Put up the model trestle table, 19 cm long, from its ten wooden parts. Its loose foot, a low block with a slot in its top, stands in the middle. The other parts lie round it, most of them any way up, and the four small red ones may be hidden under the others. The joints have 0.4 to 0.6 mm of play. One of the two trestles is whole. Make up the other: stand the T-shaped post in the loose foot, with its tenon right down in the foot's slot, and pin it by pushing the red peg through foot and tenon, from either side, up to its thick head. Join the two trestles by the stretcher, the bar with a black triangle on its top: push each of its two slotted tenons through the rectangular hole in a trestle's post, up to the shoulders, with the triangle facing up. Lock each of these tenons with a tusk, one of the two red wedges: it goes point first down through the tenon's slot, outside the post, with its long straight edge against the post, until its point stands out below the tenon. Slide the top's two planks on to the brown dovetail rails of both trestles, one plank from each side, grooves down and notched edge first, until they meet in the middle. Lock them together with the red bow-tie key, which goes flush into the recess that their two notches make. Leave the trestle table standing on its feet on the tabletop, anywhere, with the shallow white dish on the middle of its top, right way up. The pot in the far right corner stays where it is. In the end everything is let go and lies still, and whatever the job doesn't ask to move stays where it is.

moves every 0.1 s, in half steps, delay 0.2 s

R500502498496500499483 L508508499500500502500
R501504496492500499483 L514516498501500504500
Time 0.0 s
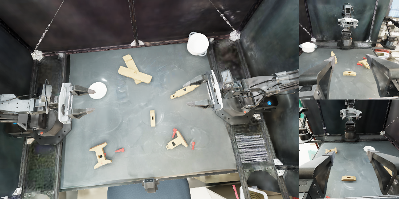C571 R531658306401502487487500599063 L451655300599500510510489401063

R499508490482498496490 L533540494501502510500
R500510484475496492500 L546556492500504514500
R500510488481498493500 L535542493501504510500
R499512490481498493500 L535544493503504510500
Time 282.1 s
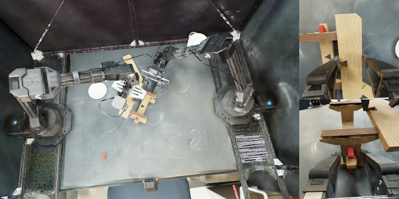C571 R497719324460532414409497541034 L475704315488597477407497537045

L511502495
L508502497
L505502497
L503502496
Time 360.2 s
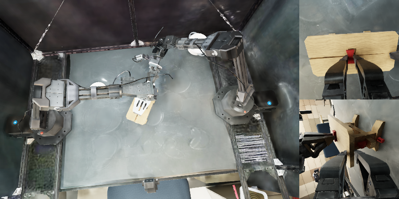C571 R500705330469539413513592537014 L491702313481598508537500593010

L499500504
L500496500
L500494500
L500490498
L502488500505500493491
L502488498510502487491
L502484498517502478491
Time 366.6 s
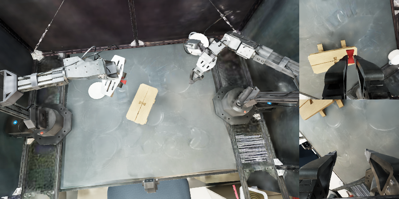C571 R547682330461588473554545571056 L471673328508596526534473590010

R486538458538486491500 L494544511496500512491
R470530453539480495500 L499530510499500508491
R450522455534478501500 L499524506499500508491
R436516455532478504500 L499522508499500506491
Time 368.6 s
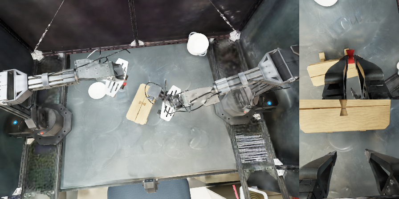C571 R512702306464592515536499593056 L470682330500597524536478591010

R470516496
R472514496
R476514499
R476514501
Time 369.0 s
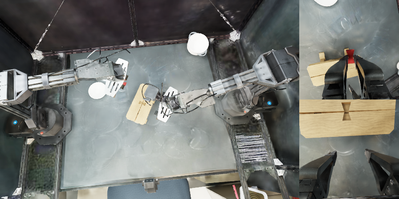C571 R509704306464592515536499593056 L470682330500597524536478591010

R477514505
R481510503
R483508506
R485506504
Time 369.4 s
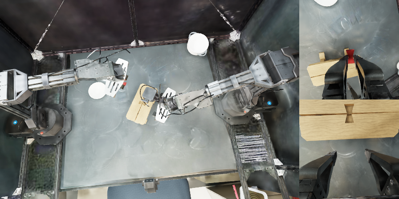C571 R508706305463592515536499593056 L470682330500597524536478591010

R488506502
R486504502
R488506502
R489504505
R494502501
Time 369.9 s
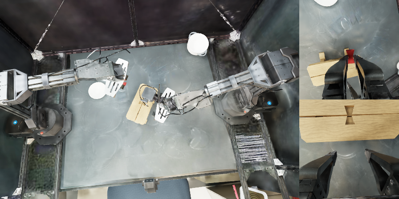C571 R507706305463592515536499593056 L470682330500597524536478591010

hold
hold
hold
hold
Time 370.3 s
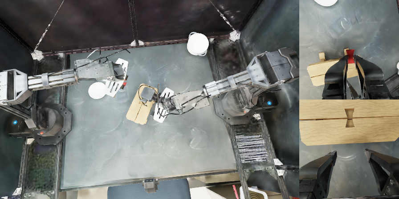C571 R506707306463592516536499593056 L470682330500597524536478591010

R498502502
R495500503
R491502505
R489502507
R487502506
R485500506
R489500505
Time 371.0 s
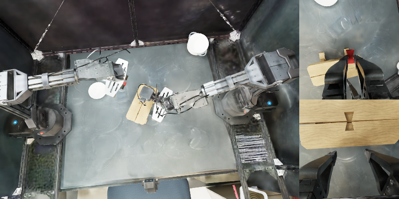C571 R504707307463591516537499593056 L470682330500597524536478591010

R494500503
hold
hold
hold
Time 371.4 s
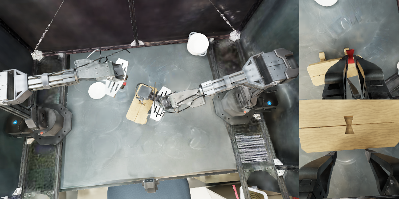C571 R503707307463591516537499593056 L470682330500597524536478591010

hold
hold
R503500496 L500500500
R509500495
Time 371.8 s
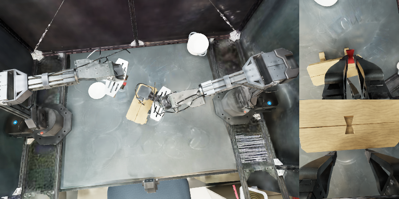C571 R502707307463592516537499593056 L470682330500597524536478591010

R516496490
R524490489
R538474487 L509504491
R548460490 L518508484
R563454501496500499472 L534514472
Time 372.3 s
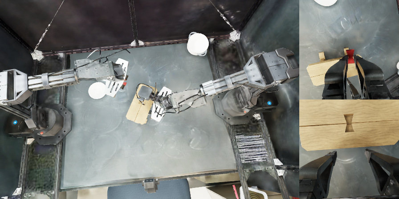C571 R504706307463592516537499593056 L470682330500597524536478591010

R571452510494500499472 L548516460
R561462512494500499483 L546516462
R566470521492502499500 L548520460498502500491
R571472526490504499500 L554524457
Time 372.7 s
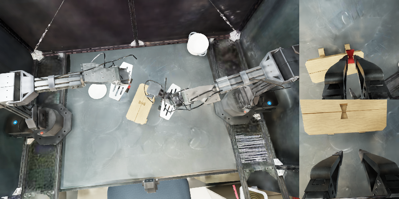C571 R513698307462592514536501593030 L475684326500597524535478591010

R579470527488504498500 L559530452
R556484518492504497500 L541522463
R558488520490506497500 L535522468
R567488523488506496500 L536526473
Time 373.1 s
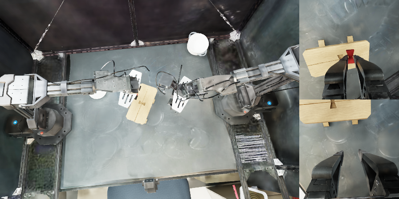C571 R523691311462592509537506593028 L484688320500597524535478591010

R576482533486508498500 L539532467
R580492537482512496500 L532532470
R579500539477516491500 L521530477
R564508531479514491500 L514524484
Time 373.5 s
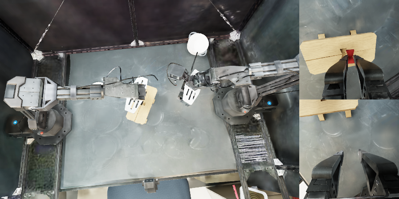C571 R534687316462592504540512591028 L489693316499597524535478591010

R556510534475516490500 L510516489
R552510535469518492500 L505512493
R541502542462520495500 L503506494
R526490542460520500500 L499506494
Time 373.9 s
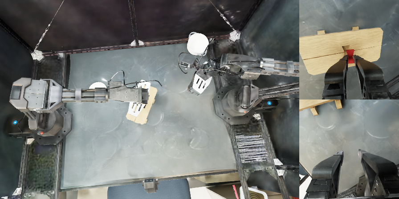C571 R544685323464593496547522585028 L492697315500597524535478591010

R504486533457512506500 L497506494
R484482530454506510500 L497504494
R465494521453498508500 L497506494
R455508518453492506500 L497506494
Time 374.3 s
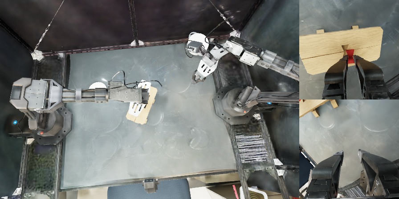C571 R547683331462590479554540574028 L492697315501597524535478591010

R446520513453488504500 L497504495
R440526512455486504500 L499504494
R430530508456484508500 L501502496
R427532504458482510500
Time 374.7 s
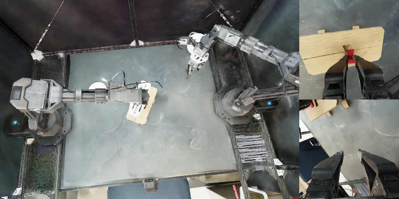C571 R540684336461580455549560564028 L492698314500597524536478591010

R450520499471488508500
R450520499475488509500
R439524502472484512500
R442524498474486511500
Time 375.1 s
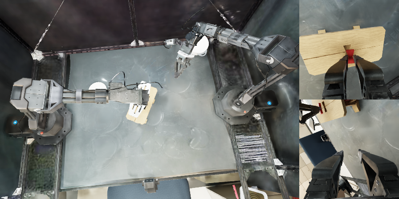C571 R530689338463568437541573554028 L492698314500597524536478591010

R438524495476486513500
R434524497477484517500
R434522495479484517500
R455512492486490512500
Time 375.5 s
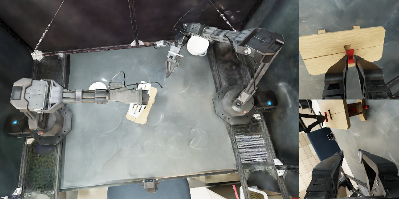C571 R520694340464556425532582547028 L492698314500597524536478591010

R463510491488492511500
R465508491488492512500
R467506491490492513500
R469502492490492511500
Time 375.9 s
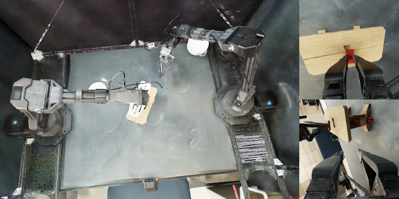C571 R512698341465548420524587542028 L492698314500597524536478591010

R475500490493492509500
R479498489493494507500
R488494488495496505500
R488494488495496507500
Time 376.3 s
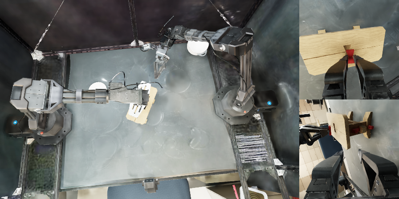C571 R507701342466544417519590539028 L492698314500597524536478591010

R485496490495494507500
R483496490495494507500
R486496488493496505500
R489492488495496505500
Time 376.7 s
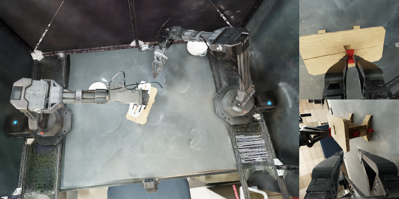C571 R505702342466542416516591538028 L492698314500597524536478591010

R493490489497498506500
R496488487
R496490487
R498490488
